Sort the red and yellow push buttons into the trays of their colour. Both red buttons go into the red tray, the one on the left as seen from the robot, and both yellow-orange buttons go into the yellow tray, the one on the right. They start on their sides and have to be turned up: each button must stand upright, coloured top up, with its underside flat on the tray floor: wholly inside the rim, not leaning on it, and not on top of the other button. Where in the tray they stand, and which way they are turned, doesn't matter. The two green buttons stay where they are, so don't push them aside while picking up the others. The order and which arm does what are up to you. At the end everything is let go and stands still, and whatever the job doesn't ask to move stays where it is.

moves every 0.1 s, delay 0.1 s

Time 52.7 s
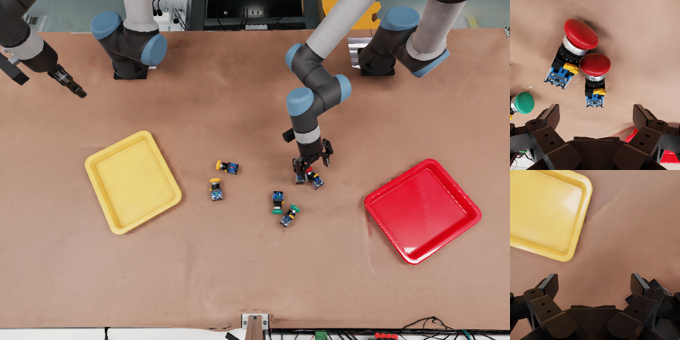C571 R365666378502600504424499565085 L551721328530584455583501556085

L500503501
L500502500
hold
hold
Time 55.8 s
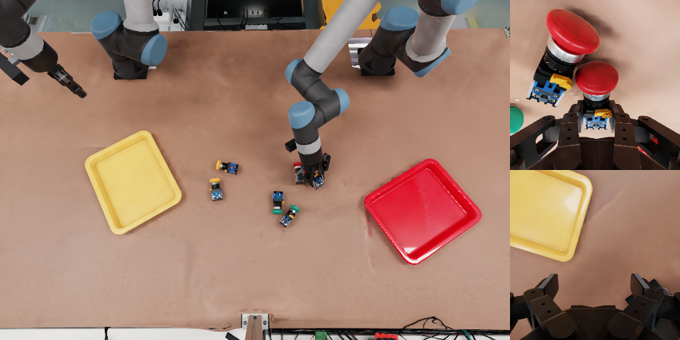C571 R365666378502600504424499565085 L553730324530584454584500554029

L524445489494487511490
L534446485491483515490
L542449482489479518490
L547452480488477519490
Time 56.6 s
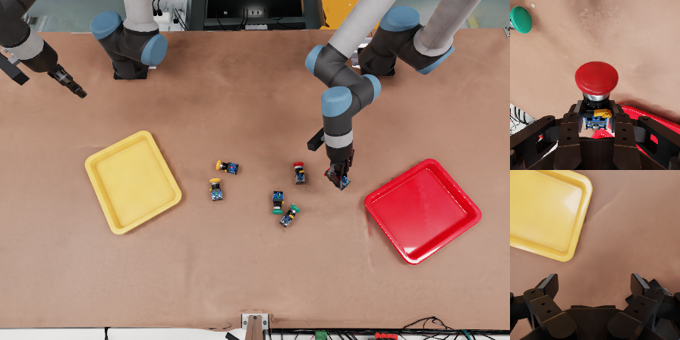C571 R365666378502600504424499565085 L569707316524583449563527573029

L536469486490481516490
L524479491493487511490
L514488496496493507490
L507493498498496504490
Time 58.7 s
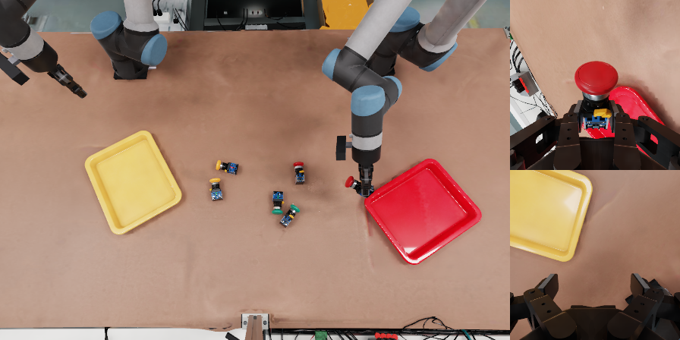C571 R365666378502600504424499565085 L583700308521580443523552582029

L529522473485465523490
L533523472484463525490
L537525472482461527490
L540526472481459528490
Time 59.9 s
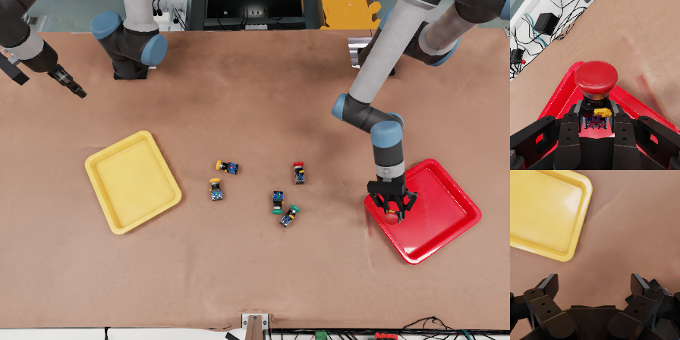C571 R365666378502600504424499565085 L611716290531567433419556519029

L552525492477464530490
L550523495478466528490
L547522497479468526490
L544520499481471524490
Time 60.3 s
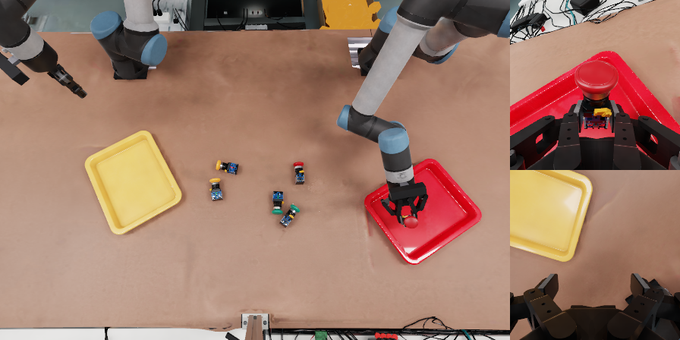C571 R365666378502600504424499565085 L624722287535562430407533483029

L540518500482474521490
L535516501484478519490
L530514502487481516490
L524512502489485513490
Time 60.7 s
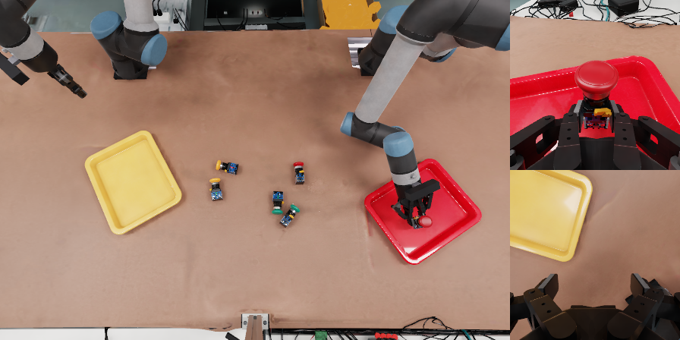C571 R365666378502600504424499565085 L633725287539559429410511459029

L518510502493489509490
L512507502495493505490
L507506501498496503490
L504504501
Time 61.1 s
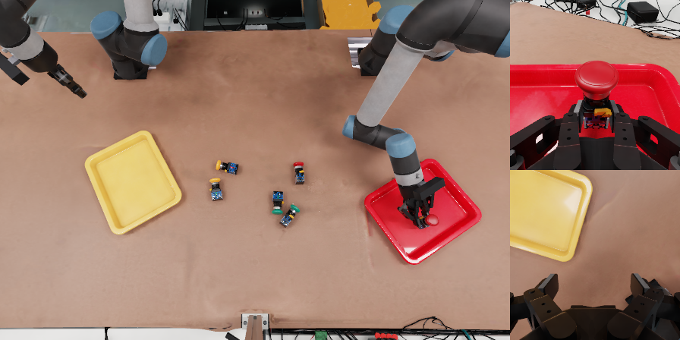C571 R365666378502600504424499565085 L638727287541557429414500450029

L503504501
L502503501
L501503501
L501502500
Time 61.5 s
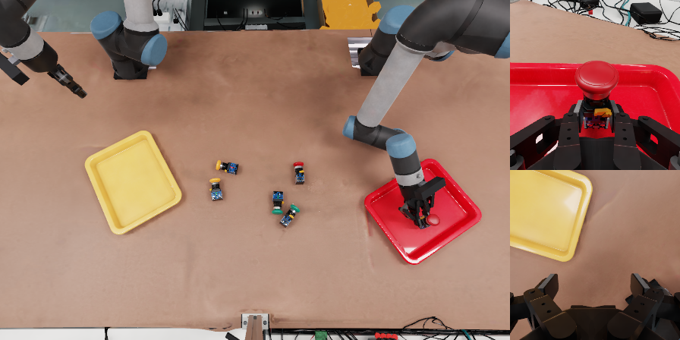C571 R365666378502600504424499565085 L639728287542557429414499448029

L500502500
hold
hold
hold
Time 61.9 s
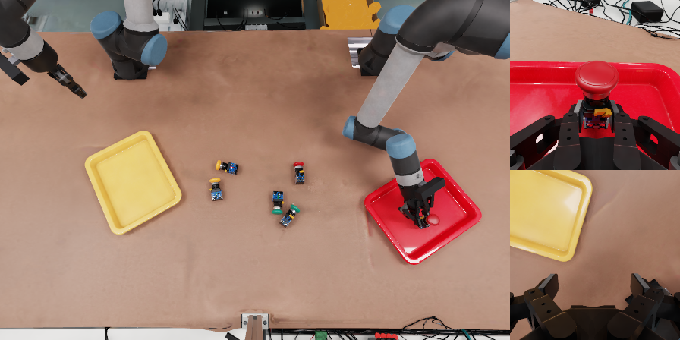C571 R365666378502600504424499565085 L639728288542557429414499448029

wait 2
L499502499
L499505499499501499490
L499508499
L499509499
L499507500499500500529
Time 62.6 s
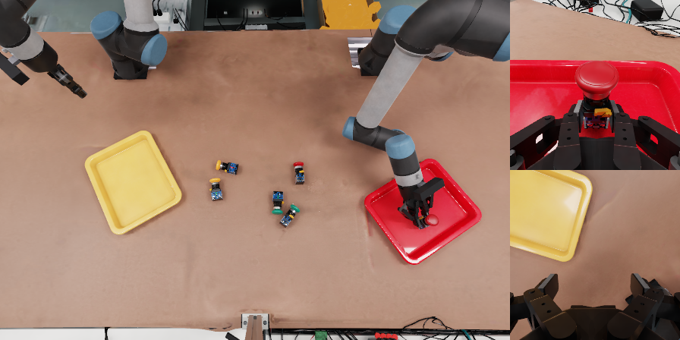C571 R365666378502600504424499565085 L639730287542557429414499449029

L499506500499500500529
L499503500499500500529
L499501499499500500529
L493492509500500500529
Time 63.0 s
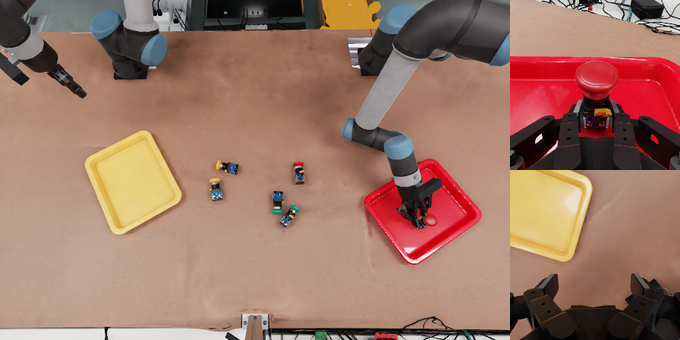C571 R365666378502600504424499565085 L639731288542557429414499449037

L488483519500500500514
L479469535
L472457548
L476462541
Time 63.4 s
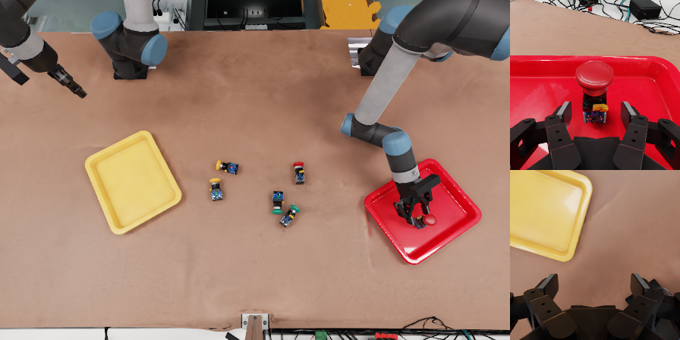C571 R365666378502600504424499565085 L636728291542557429414499449058

L483472530
L490482518
L495490509
L498494505
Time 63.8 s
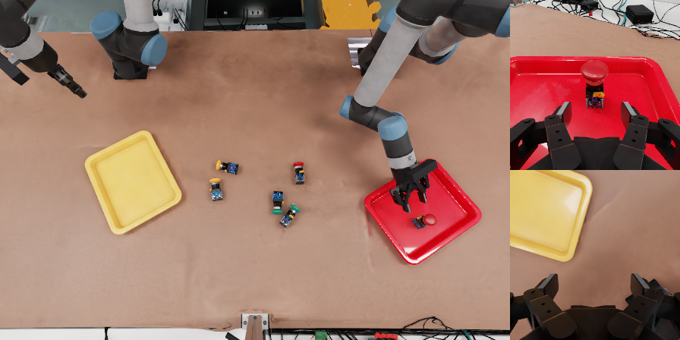C571 R365666378502600504424499565085 L632721299542557429414499449058

L499496503
L500497501
hold
hold
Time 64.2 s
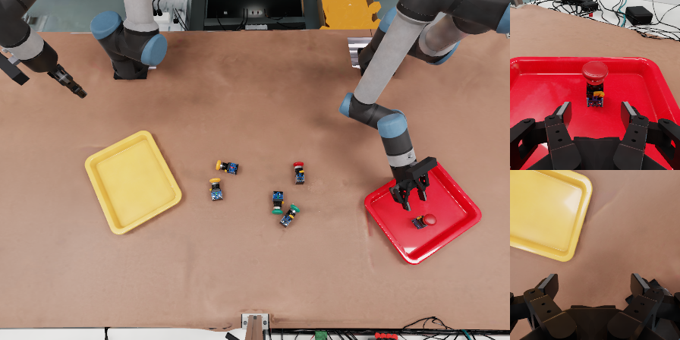C571 R365666378502600504424499565085 L631720300542557429414499449058

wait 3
L491501500500501501500
L467502500502504502500
L432504504504508504500
L392505511507512506500
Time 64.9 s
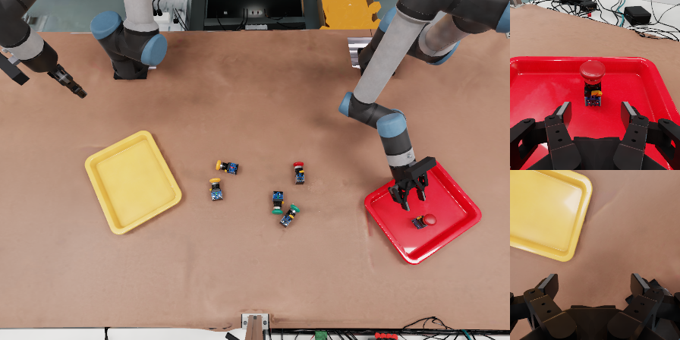C571 R365666378502600504424499565085 L630720300541557429414499449058

L355505524510516507500
L378504523508513506500
L362503538510515505500
L399501531507511504500
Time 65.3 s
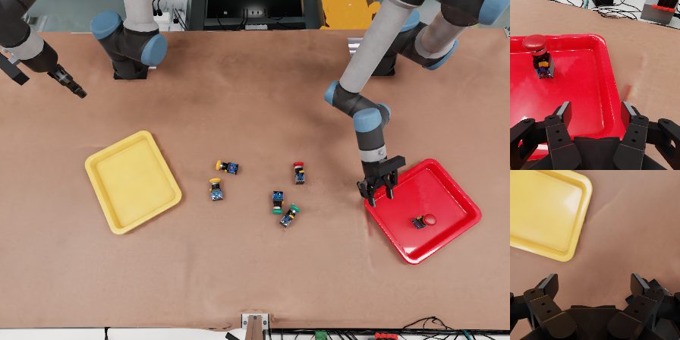C571 R365666378502600504424499565085 L600721304530563429409498459058

L382501548509513503500
L371500564511514503500
L395500556509511502500
L391499569509512502500
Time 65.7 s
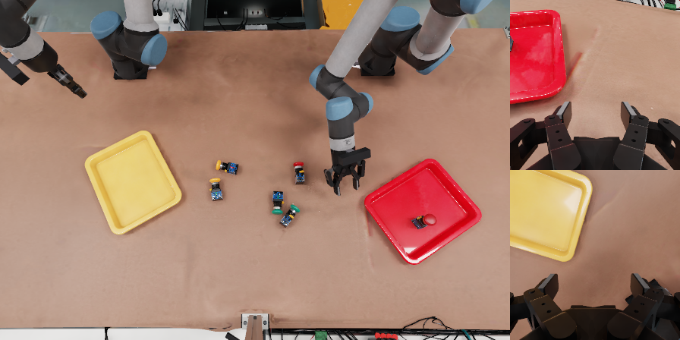C571 R365666378502600504424499565085 L572722315521570431405498469058

L399498574509511501500
L408497575508510500500
L427497564507508500500
L451497546505506500500
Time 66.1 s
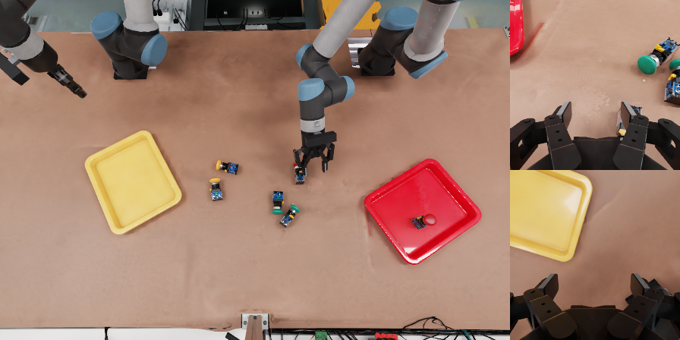C571 R365666378502600504424499565085 L548722331514575435402499478058

L471498528503504500500
L485498515
L492499507
L496499504
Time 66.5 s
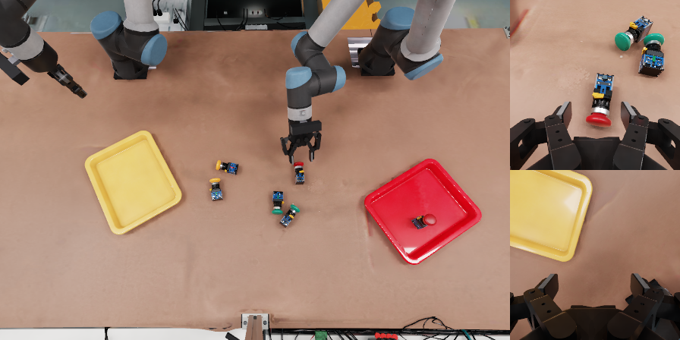C571 R365666378502600504424499565085 L539721340512577437402500482058

L497499502
L498500501
hold
hold
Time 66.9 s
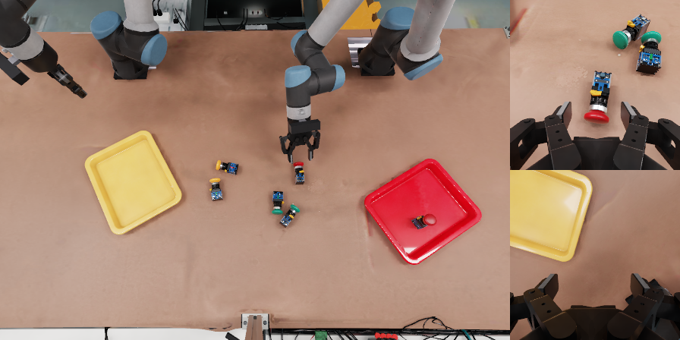C571 R365666378502600504424499565085 L538721340511577437402500482058

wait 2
L501503495500508500500
L501506491500516500500
L501509487500516500500
L502512485500514499500
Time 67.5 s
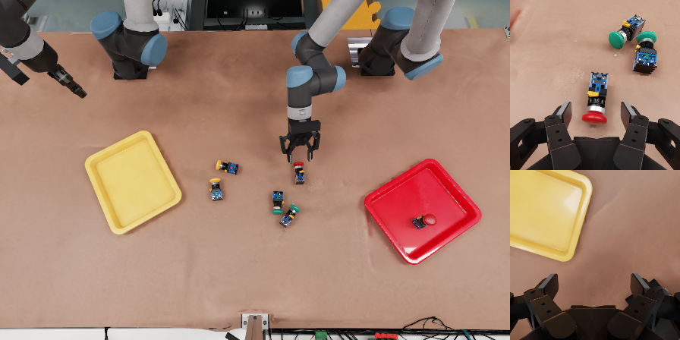C571 R365666378502600504424499565085 L537721340507577436401499488058

L503514484499509499500
L504516484500505499500
L504517484
L503517484
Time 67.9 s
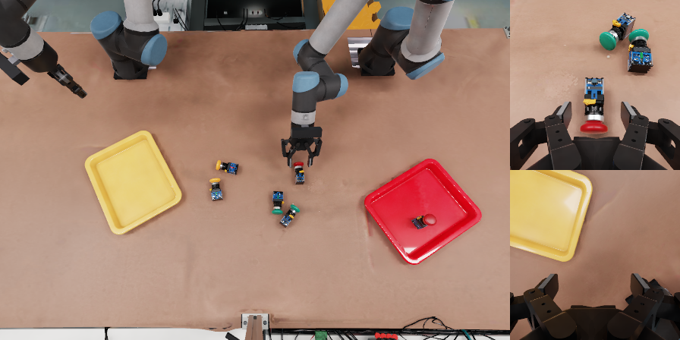C571 R365666378502600504424499565085 L537724336501577436400499497058

L503517483
L503516483
L503516483
L502516483
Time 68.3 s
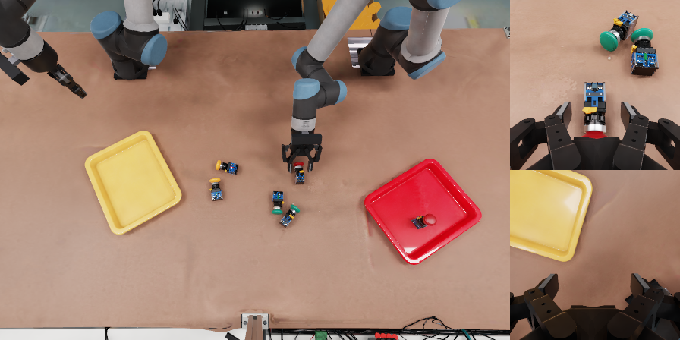C571 R365666378502600504424499565085 L538727332501577436400499498058

L502515484
L502515485
L502512488500500499460
L502510490500500499460
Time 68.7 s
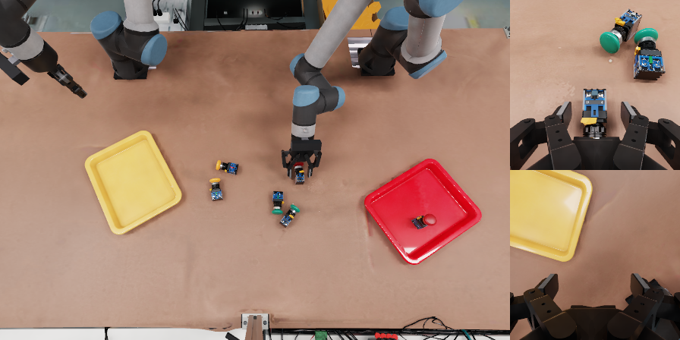C571 R365666378502600504424499565085 L538730328501577436400499498058

L502508494500500499460
L502506496
L502504498500500500460
L502504499500500500464
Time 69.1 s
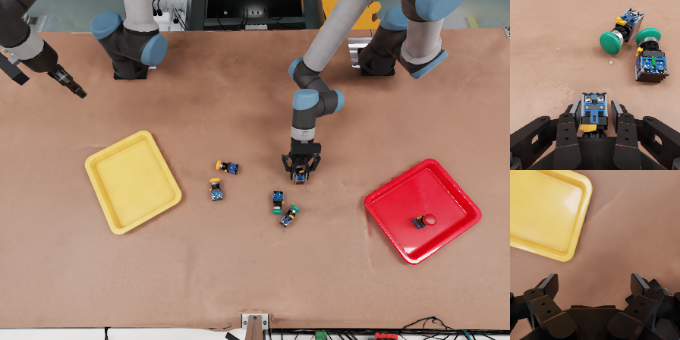C571 R365666378502600504424499565085 L538732327501577436400500498032

L503501499500500500471
L503499499500500499471
L503487500500500499471
L502475500
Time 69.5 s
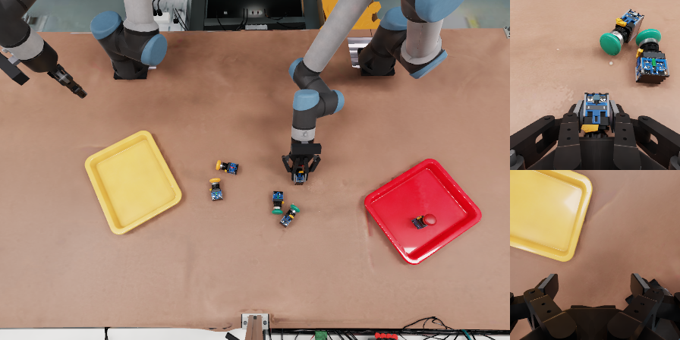C571 R365666378502600504424499565085 L538732326501576436400499498029

L510454499504497502490
L518436498507494505490
L535430496512490510490
L551430494516487513490
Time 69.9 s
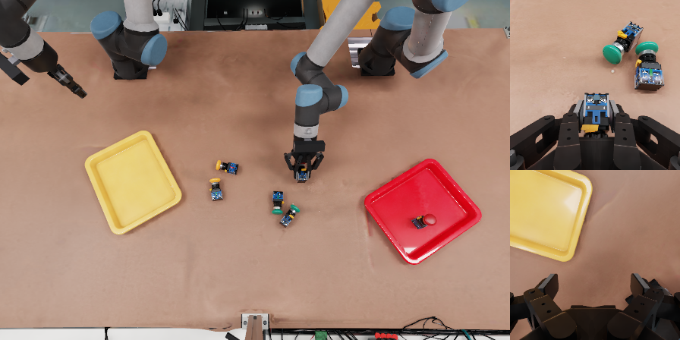C571 R365666378502600504424499565085 L540723326501578438400498496029

L544447495513489511490
L552449494515487513490
L556449494516486514490
L564446492518485515490
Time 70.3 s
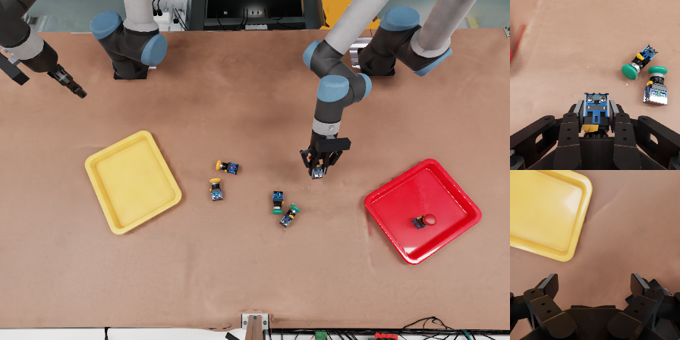C571 R365666378502600504424499565085 L549710325499585447401491487029

L569442492520483517490
L555454494516487513490
L556452494516486514490
L558450494517486514490
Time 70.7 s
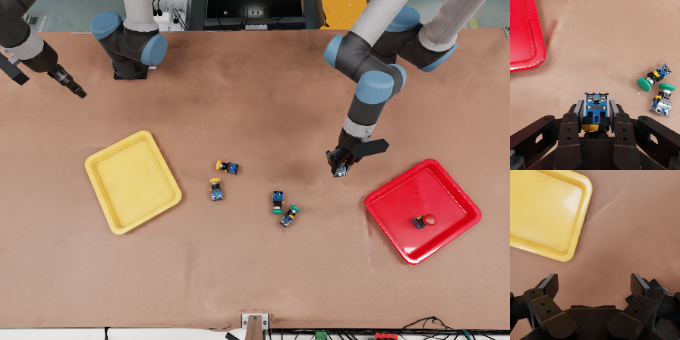C571 R365666378502600504424499565085 L564699322494591460406482472029

L560448493519485516490
L562447493520483517490
L548459495516487513490
L533470497511491509490
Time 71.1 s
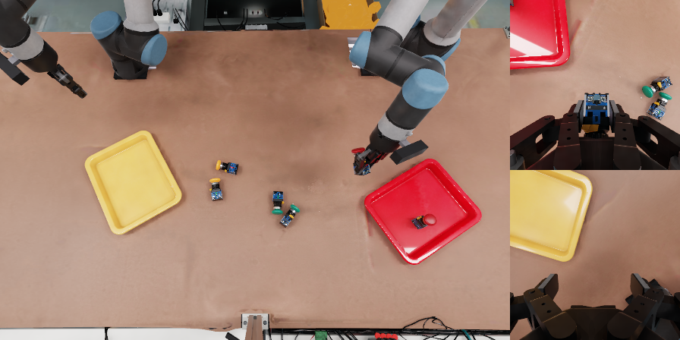C571 R365666378502600504424499565085 L580686320486596475413476457029

L519482499506495505490
L509489500503497503490
L504493501
L502495501
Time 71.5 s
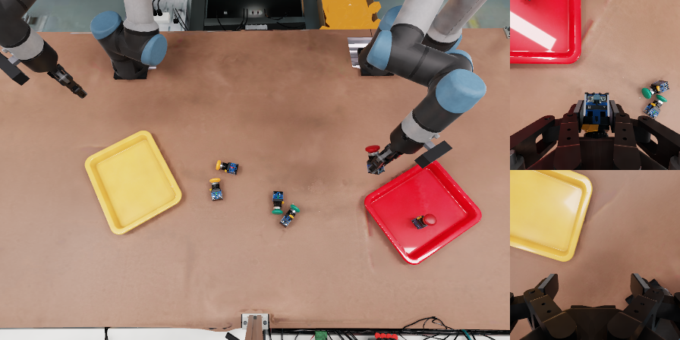C571 R365666378502600504424499565085 L586682320482596481417474450029

L501496501
L501498501
hold
hold
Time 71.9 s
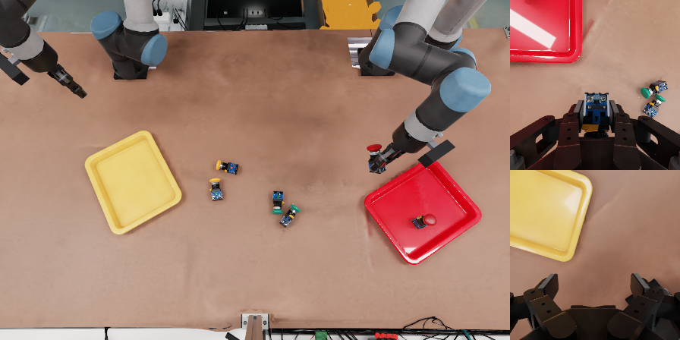C571 R365666378502600504424499565085 L586680320481596481418474449029

hold
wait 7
L505507497503499500490
L521524491511495503490
L545549484522489507490
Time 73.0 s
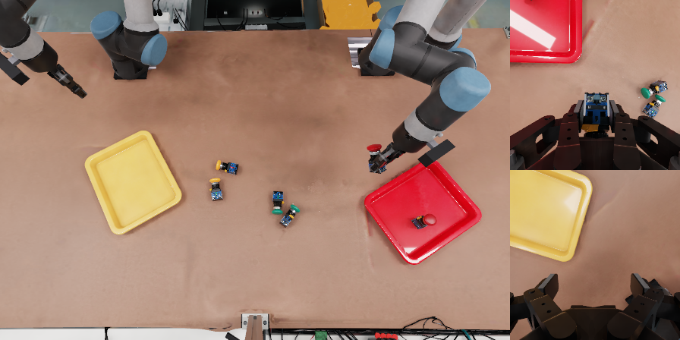C571 R365666378502600504424499565085 L586680320481596481418474449029

L573573478534481514490
L600593475544473522490
L585576480536476520490
L599581483538470526490
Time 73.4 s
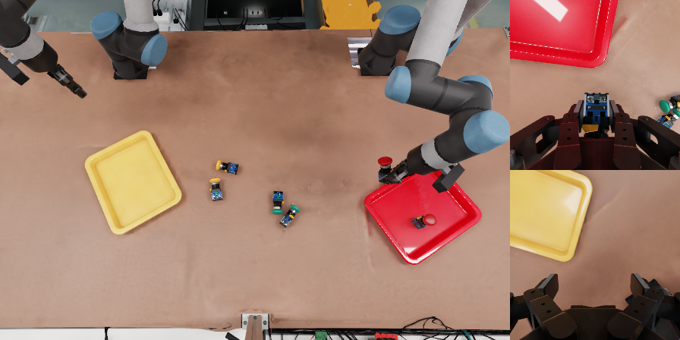C571 R365666378502600504424499565085 L601697315474596502428482433029

L609581486537466531490
L588564490529472526490
L595564492528468528490
L590557494524469527490
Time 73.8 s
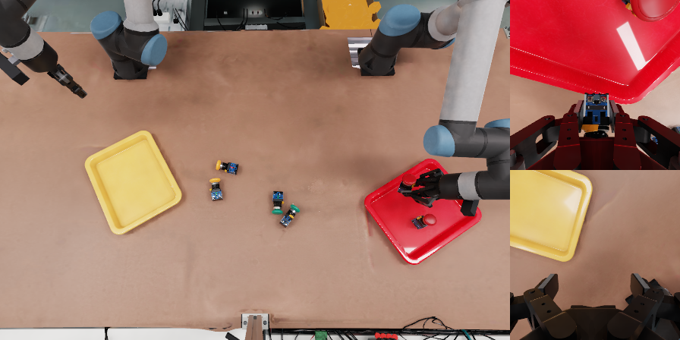C571 R365666378502600504424499565085 L625715312451584521450492414029

L577547496519473523490
L556533497513480517490
L535520498508487511490
L520511499504493506490
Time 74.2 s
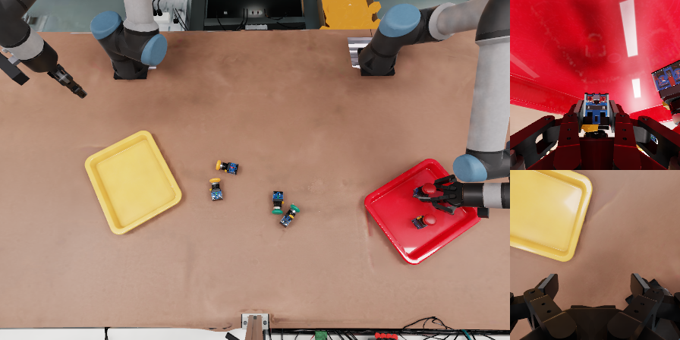C571 R365666378502600504424499565085 L643727311431570521471500404029

L510505499502496503490
L505502499
L503501499
L502500499
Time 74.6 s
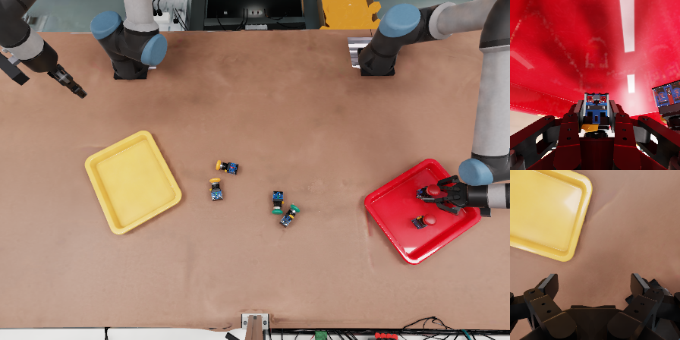C571 R365666378502600504424499565085 L646729311428567519475501403029

hold
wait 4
L499504500
L499508500
L499510500
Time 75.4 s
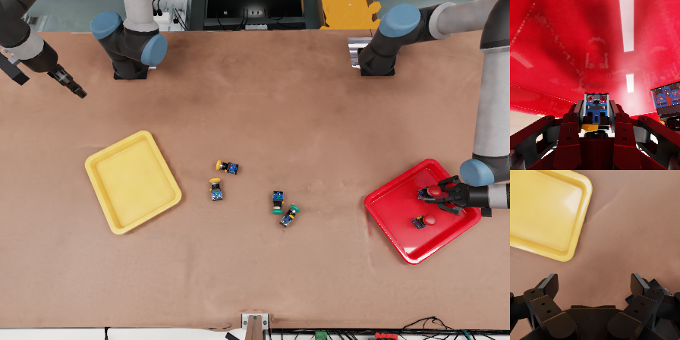C571 R365666378502600504424499565085 L647729311427566519476501403029

L499511500
L499510500500501500540
L499508501501501500540
L499506501501501500540
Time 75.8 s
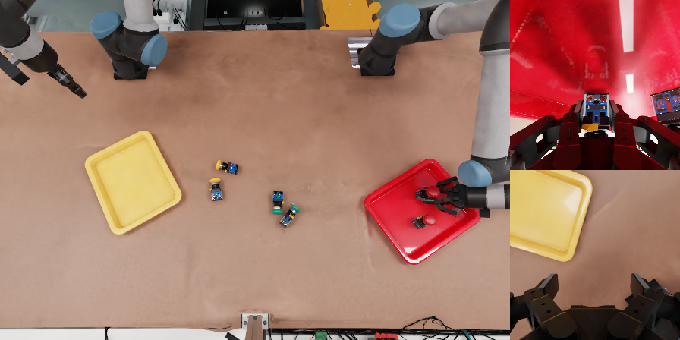C571 R365666378502600504424499565085 L647731311428566519476501403029

L499504501500501500540
L509493498500501500540
L519483495500500500540
L535468491500500500526
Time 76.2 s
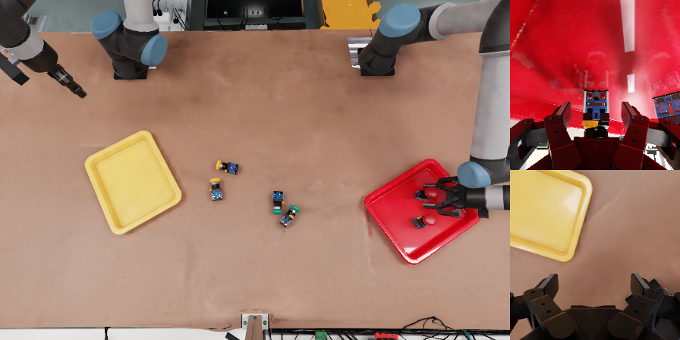C571 R365666378502600504424499565085 L647732311428566519475501403064

L548456487500500500516
L551441487500500500516
L549430488500500500507
L539428491
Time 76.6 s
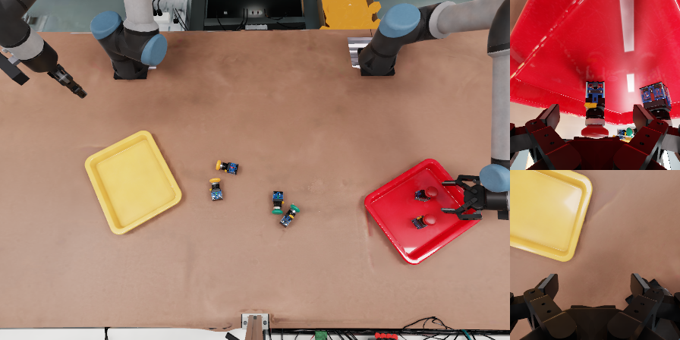C571 R365666378502600504424499565085 L657722308427566520475502403085

L529427493
L519444496
L512461498
L507476499
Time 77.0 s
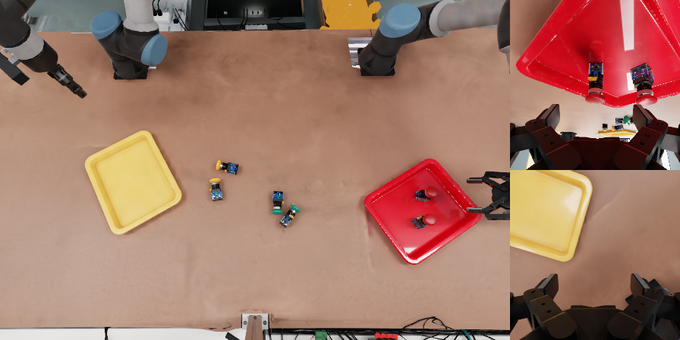C571 R365666378502600504424499565085 L664707306427566520475502403085

L504486500
L502492500
L500497500
hold
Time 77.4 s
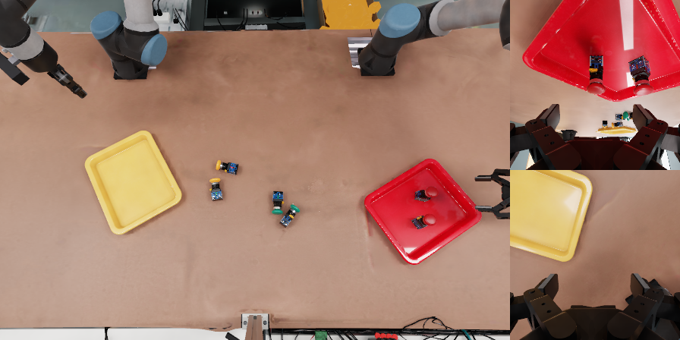C571 R365666378502600504424499565085 L666702306427566520475502403085

L499503500
L499504500
L499504500
L499504501
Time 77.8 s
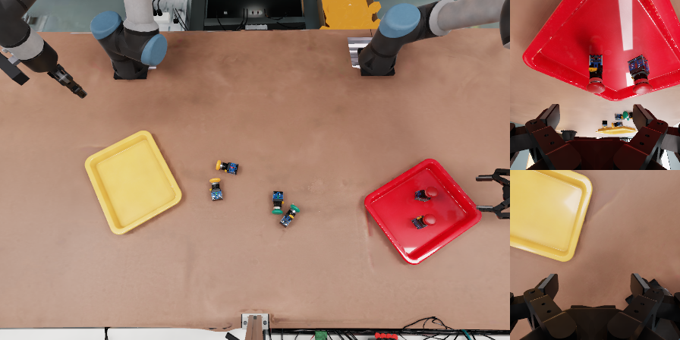C571 R365666378502600504424499565085 L666701305428566519475501403085

L499503501
L499502501
hold
hold
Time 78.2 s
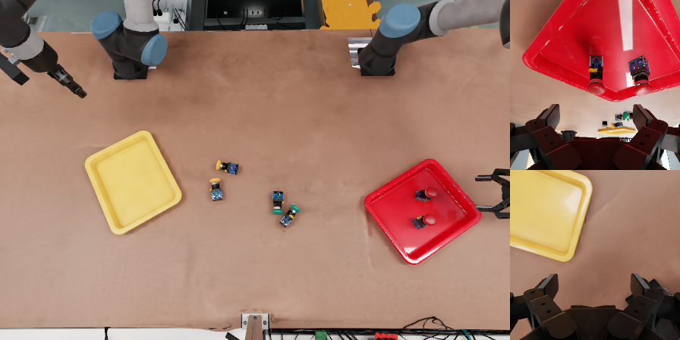C571 R365666378502600504424499565085 L666702306428566519475501403085

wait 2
R500501498
R500502492499498501500
R501505483498496502500
R503509472496494503500
R506513461495491505500
R510517449493489506500
